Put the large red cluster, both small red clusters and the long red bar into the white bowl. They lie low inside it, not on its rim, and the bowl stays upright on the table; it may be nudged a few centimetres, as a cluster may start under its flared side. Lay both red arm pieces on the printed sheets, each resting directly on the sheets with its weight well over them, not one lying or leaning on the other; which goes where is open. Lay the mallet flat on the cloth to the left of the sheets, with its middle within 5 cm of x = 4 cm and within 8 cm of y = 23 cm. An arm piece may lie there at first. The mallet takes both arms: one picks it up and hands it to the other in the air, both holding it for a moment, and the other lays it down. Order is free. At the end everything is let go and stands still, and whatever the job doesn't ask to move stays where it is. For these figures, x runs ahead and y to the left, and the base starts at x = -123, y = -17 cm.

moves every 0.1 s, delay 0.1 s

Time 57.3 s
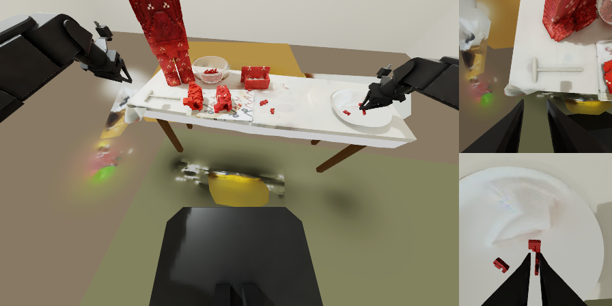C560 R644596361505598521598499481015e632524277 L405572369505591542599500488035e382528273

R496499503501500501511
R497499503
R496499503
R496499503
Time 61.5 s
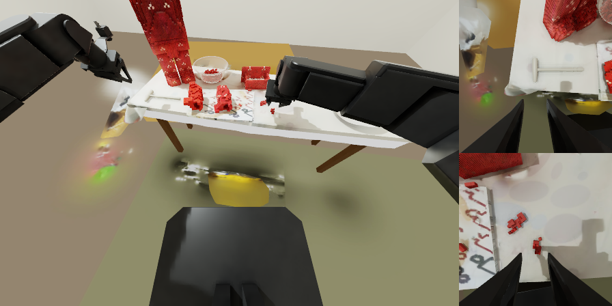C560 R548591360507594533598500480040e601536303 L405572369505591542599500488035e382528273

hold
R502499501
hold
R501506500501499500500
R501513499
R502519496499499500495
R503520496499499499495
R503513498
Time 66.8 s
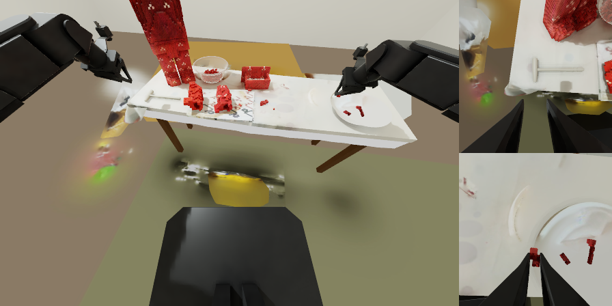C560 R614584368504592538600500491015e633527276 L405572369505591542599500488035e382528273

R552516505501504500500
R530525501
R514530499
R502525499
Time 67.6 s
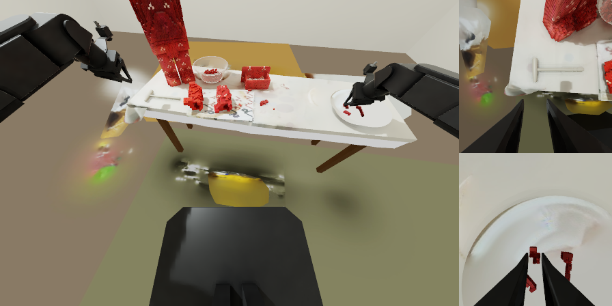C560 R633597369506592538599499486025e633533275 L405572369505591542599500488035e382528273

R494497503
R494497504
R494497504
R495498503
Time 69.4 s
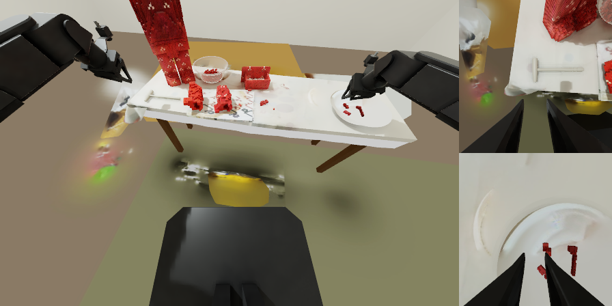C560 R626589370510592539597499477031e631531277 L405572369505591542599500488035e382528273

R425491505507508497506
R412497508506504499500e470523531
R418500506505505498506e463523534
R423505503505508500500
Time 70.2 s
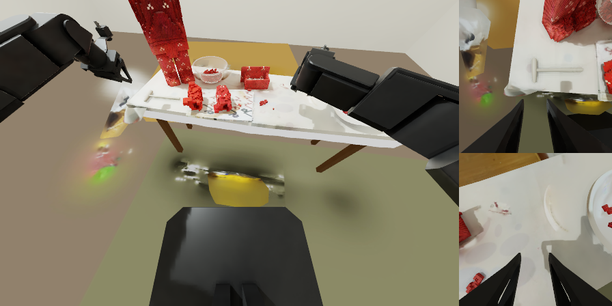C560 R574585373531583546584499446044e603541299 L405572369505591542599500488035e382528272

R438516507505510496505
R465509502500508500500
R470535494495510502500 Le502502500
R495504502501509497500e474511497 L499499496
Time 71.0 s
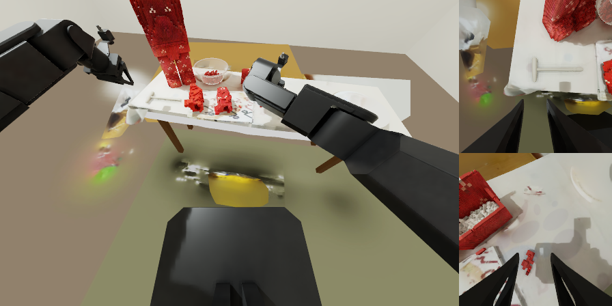C560 R546589372541578546575500434049e571554303 L404573367506590543599500487035e380528271

R495493501501505499500
R483502502503508498500e465509495 L500502497e501493500
R480515497499506500500 L500506496
R490525494497503501500 L500507497
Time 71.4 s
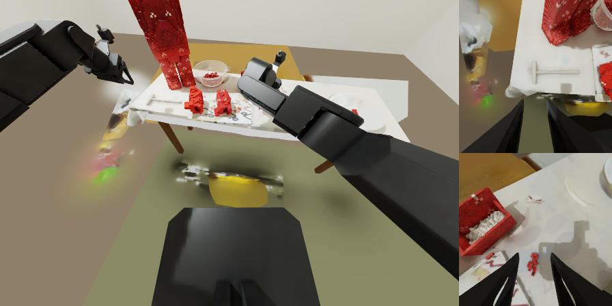C559 R542588380545575549573502431049e568556310 L405572372505590544599500489035e383528275

R507518497498503500500 L499507497
R508511496497503501500 L499506497
R504503498 L499506497
R504501500 L500507497
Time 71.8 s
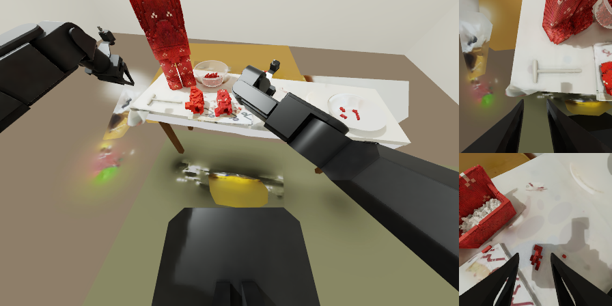C559 R541593379545577546571501430049e563560308 L405573372505590544599500489035e383528275

R505501500 L500505498
R504501499 L499503498
R503500500 L499503499
R504500500 L500503499
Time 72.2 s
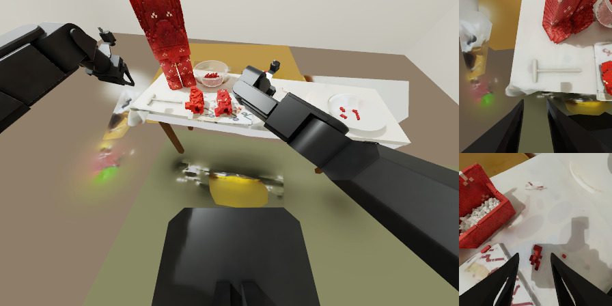C559 R542594379545577546571500430049e563560308 L405573372505590543599500489035e383528275

R503500500 L499503499
R502499500 L499502499
L499502499
hold
hold
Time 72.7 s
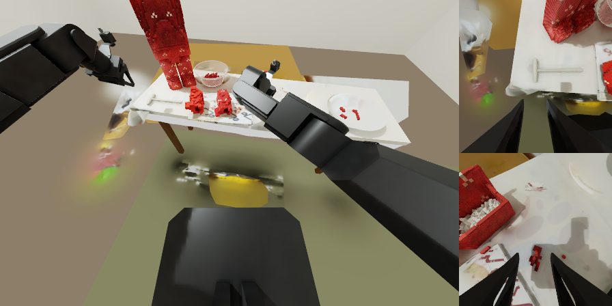C559 R542594379545577546571500429049e563560308 L405574372505590543599500489035e383528275

hold
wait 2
R499507499499500502500
R499514498497500504500
R497521494494500507496
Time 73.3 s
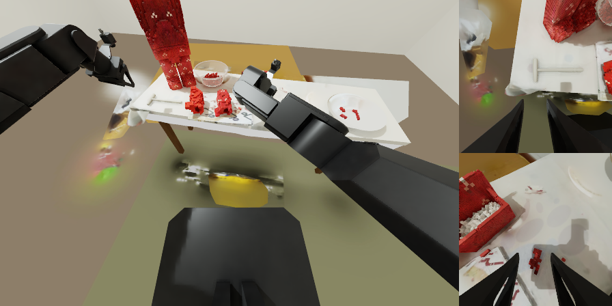C559 R543594380546576546571500429049e563561307 L405574372505590543599500489035e383528275

R494519494494499506500
R493513497497500504500
R494510498e490512492
R493510497e490512492
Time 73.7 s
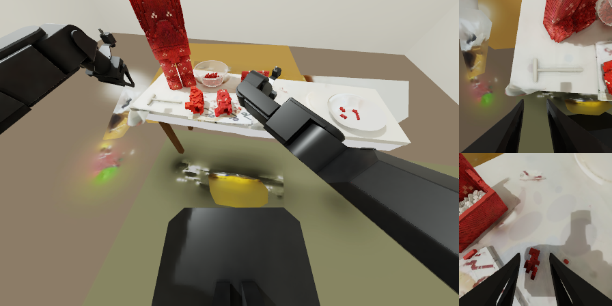C559 R544600379542580543571500429045e563565305 L405574372505590543599500489035e383528275

R494510496498500503500
R495507497
R495505499
R494506498
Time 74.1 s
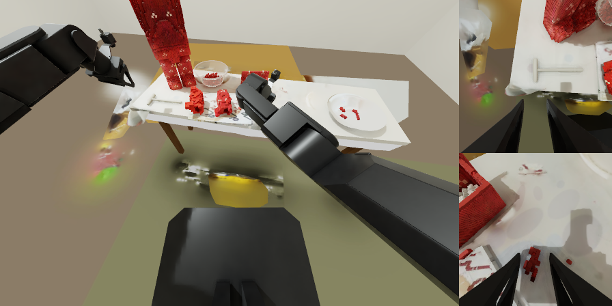C559 R544602379542581542570501429045e561568303 L405574372505590543599500489035e383528275

R494507497
R494506497498499501495
R494506496498500502495e494506495
R495506496498500501494e494506495
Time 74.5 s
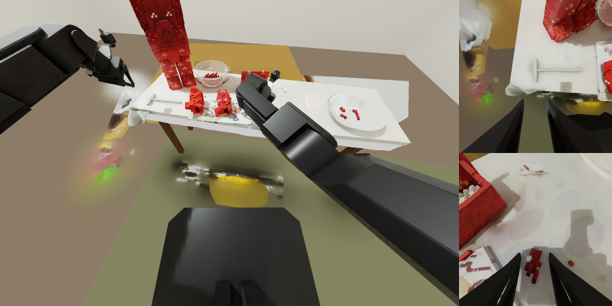C559 R544602379542580543571501429042e560568303 L405574372505590543599500489035e383528275

R493507495498500502494
R494506496498499502495
R494506496498499502494
R494506496498499502494
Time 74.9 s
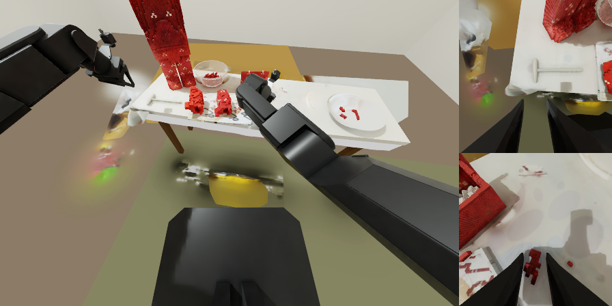C559 R544602379542580542570501429034e560569302 L405574372505590543599500489035e383528275

R494506496498499501494
R495506496498499501494
R495505496498500501494
R496506496498500501494
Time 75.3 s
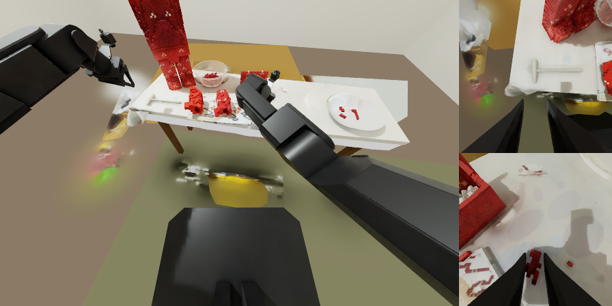C559 R543602379541581542570501429026e560569302 L405574372505590543599500489035e383528275

R496505496499499501494
R496505496499499501494
R496506496498499501494
R497506496498500501495
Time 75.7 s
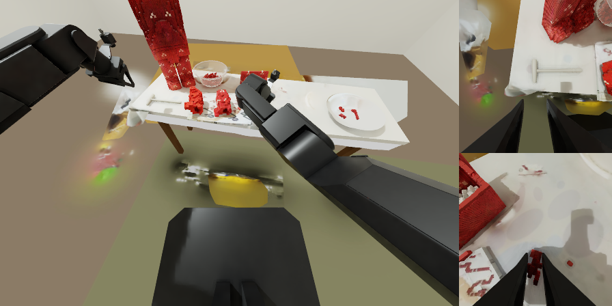C559 R543602379541580543570501429022e559570302 L405574372505590543599500489035e383528275

R497505496498500501495
R497506496498500501507
R497505496
R497505496
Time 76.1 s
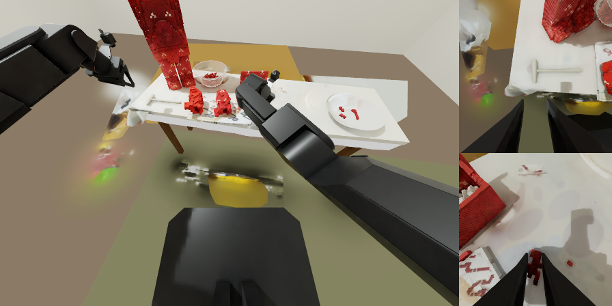C559 R543602379541581543570501429021e559569302 L405574372505590543599500489035e383528275

R497505497
R497505497
R497505496
R497505496
R497505496
R499494498499500501500
R501483500500500501500
R512469501
R524469502503499498500
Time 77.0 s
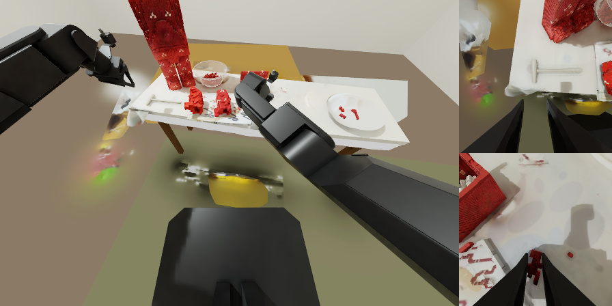C559 R540602376538584538571500429021e560568303 L405574371505590543599500489035e383528275

R526470509506499496500e521491500
R514476508505500498500e507493497
R502477504503500501500
R521484494500498501500e521494490 L499498499
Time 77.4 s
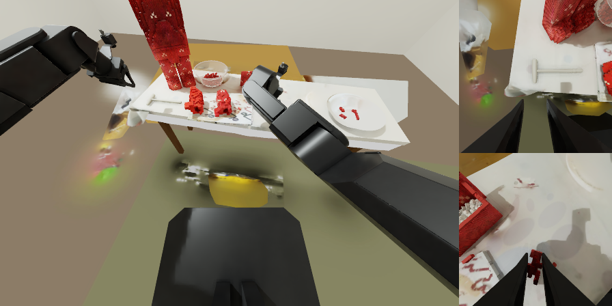C559 R548596378541582541570500429021e567567303 L405575372505590543599500489035e383528275

R520478496e521490492 L499491499
R522474501504502500500e517485496 L499485501
R510471505503501499500e505482500 L498488500
R528477499502499500500e523489491 L498491500
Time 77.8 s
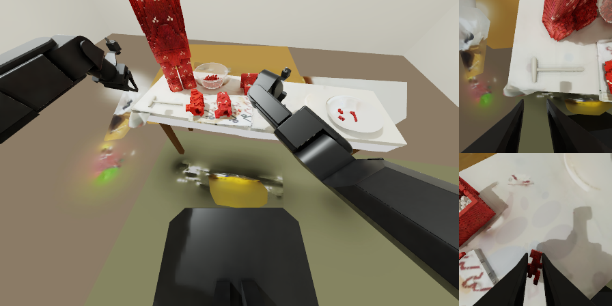C560 R550600371539583540572500430021e569572296 L404581368505590543599500488035e381531272

R528479497e523489491 L499492500
R524480498e518486494 L499491501
R509475503503501499500e504483499 L500491500
R530475498502499499500e522488490 L500491500
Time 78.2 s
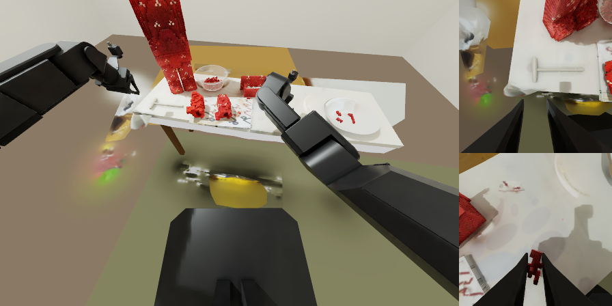C560 R561604370538584539572500430021e580577293 L408586369506590542599499488035e385535273

R554478491501498500500e546490482 L499492500
R574482485501500500500e561491474 L498493500
R579481486502501499500 L499494500
R568481487503499501500 L500496500
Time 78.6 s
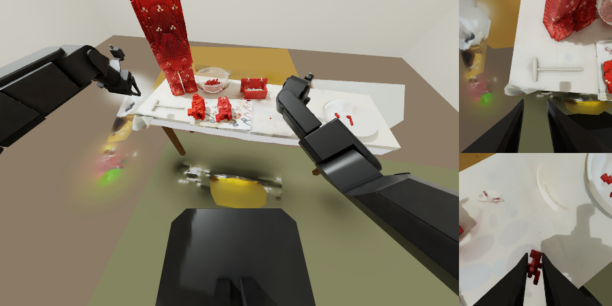C560 R574600366535586538574499433021e589574286 L404583368505591542599499489035e382531272

R566485486503498500500
R570488485502499499500
R571487484501500499500e550483470
R570485485502499499500e548479470
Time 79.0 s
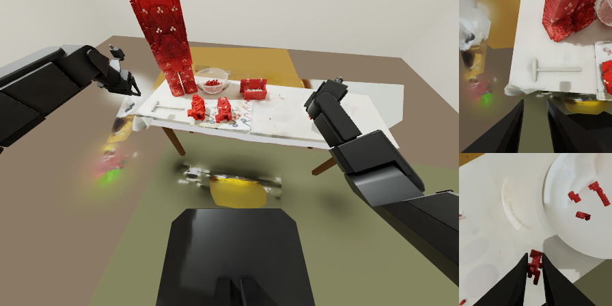C560 R600603359531588537576501435021e608575274 L406585370506591542599500488035e383532274

R573483485502499497500
R569488484501500499500
R565491485500499499500
R556498488
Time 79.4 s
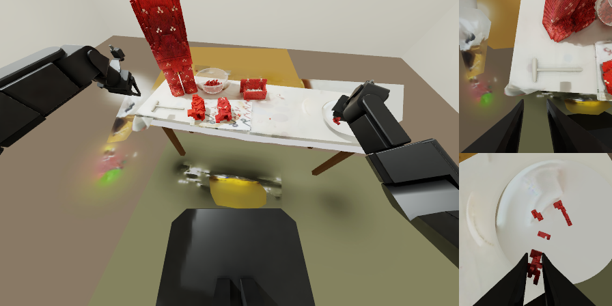C560 R623602353527588538579502439021e622570263 L406585370505590542599500488035e383532274

R550505489500502498500
R528516493e508494490
R518520496e503499495
R511513499
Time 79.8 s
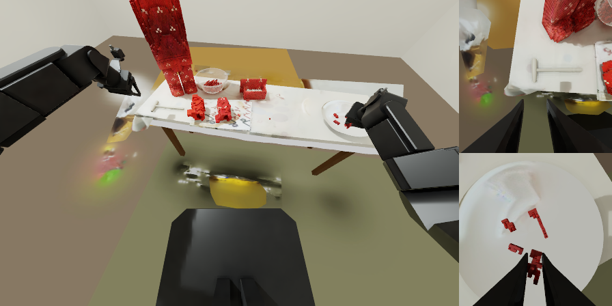C560 R636607350527588538579502439021e626569257 L406585370505590542599500488035e383532274

R506510499
R503502502501500500516
R500499502501500500516
R500496503501500499511
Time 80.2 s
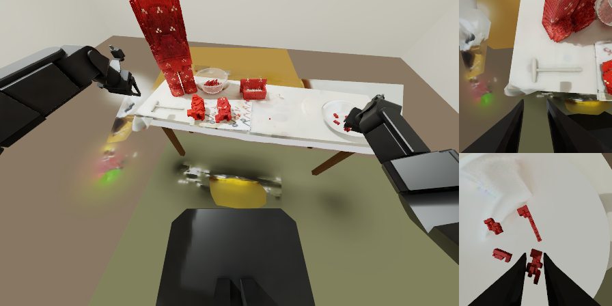C560 R639612349528588537579501438031e626569256 L406585370505590542599500488035e383532274

R500496502
R500495503
R500495503
R500495503
R500495502
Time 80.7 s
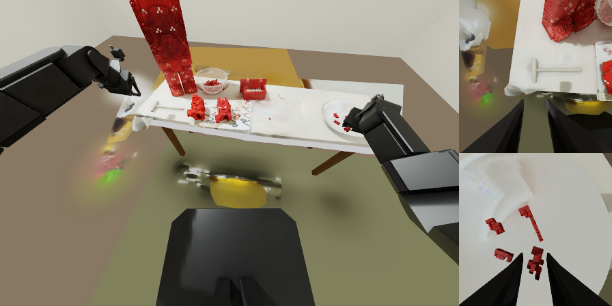C560 R639612350528588537579501439036e626569256 L406585370505590542599500488035e383532274

R500496502
R500496502
R500497501
R500497501
R500497501
R500497501
R500498501
R500498501
R500498501
R500498501
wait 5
R500492499
R500485499
R498470496
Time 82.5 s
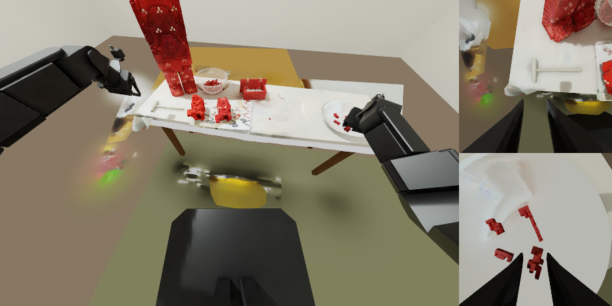C560 R638612349528589537579501438037e626569256 L406585370505590542599500488035e383532274

R496458493
R497450489502499498500
R495448487502499498500
R494455488502498497500
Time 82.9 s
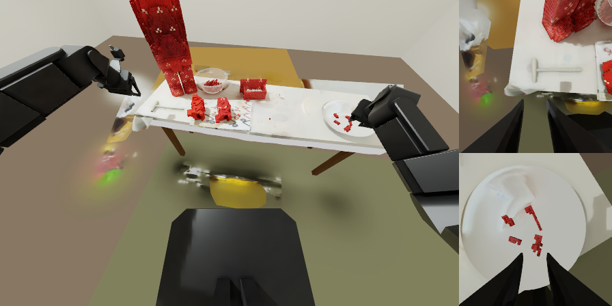C560 R635599346527589536578502437037e630565255 L406585370505590542599500488035e383532274

R494462491502498497500e519468496
R498473492e518468497
R503478493500498496500
R502488495
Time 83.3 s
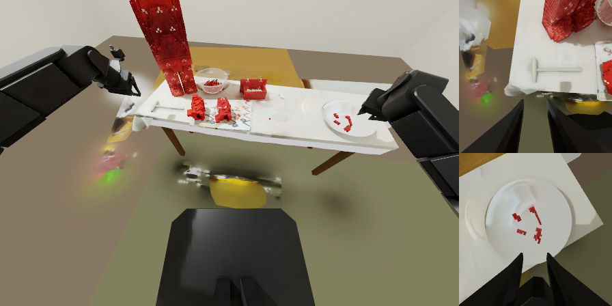C560 R632587343527588538579502438037e635557254 L406585370505590542599500488035e383532274

R502495496
R504497497
R504496497
R504496497
R505496497
R504497498
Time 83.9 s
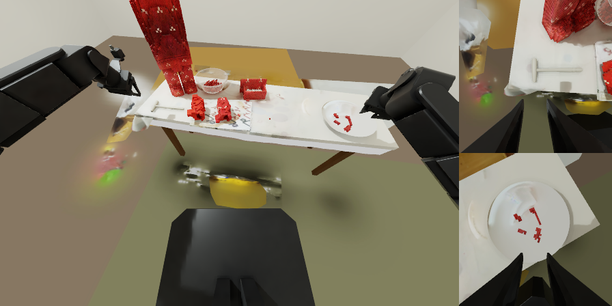C560 R632585342528588538579501439037e636555254 L406585370505590542599500488035e383532274

R502498499
hold
hold
hold
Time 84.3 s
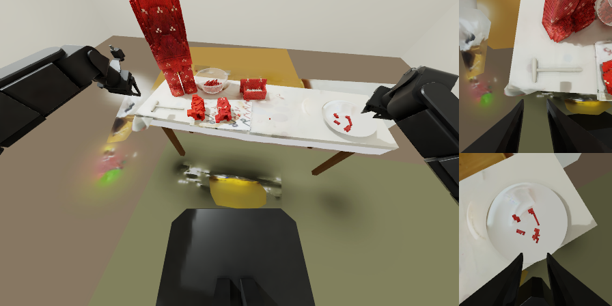C560 R633585342529588538579501439037e636555254 L406585370505590542599500488035e383532274

hold
hold
hold
hold
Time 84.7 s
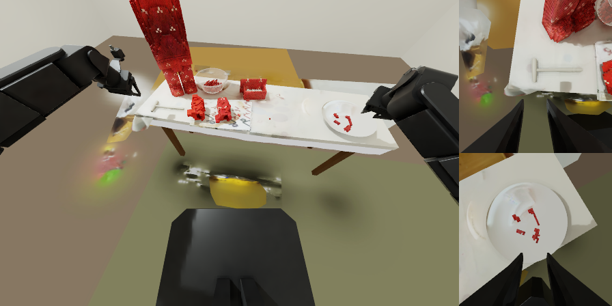C560 R633585342529588538579501439037e636555254 L406585370505590542599500488035e383532274

hold
hold
hold
hold
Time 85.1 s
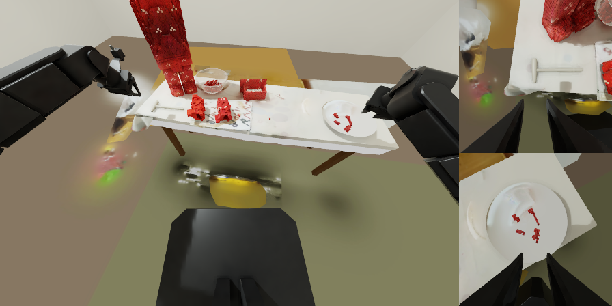C560 R633585342529588538579501439037e636555254 L406585370505590542599500488035e383532274

hold
hold
hold
hold
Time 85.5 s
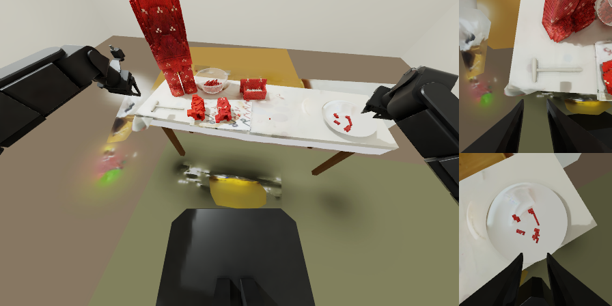C560 R633585342529588538579501439037e636555254 L406585370505590542599500488035e383532274

done
